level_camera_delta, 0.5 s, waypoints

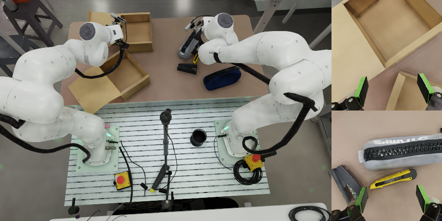R 182 976 758, -18 92 34, 59 -17 79, 83. L -259 940 765, 16 83 53, 89 11 -45, 83. Camera 1081, 0 94 35, 100 0 0

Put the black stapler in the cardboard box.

R444522425466453471500
